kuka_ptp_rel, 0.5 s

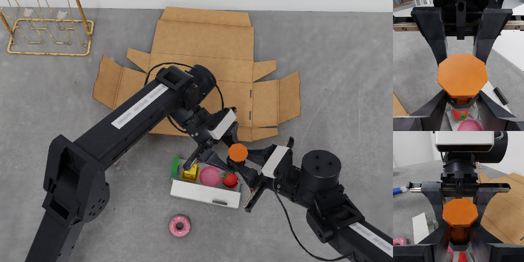R joints 21 72 26 27 -31 -12, 300 -92 151, 55 78 -31, 82 -58 1, 22. L joints -36 138 124 -75 56 91, 301 -91 122, -49 -68 -54, -81 59 -2, 37. Camera 1 -3 853, 45 -1 -89, 1 -100 1

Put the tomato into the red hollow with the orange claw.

R: PTP_REL {A1 0.16, A2 0.08, A3 -0.26, A4 0.44, A5 0.15, A6 0.06}
R: GRIP(0.0)
L: PTP_REL {A1 0.01, A2 0.04, A3 -3.11, A4 3.18, A5 -0.07, A6 0.02}
L: GRIP(26.7)
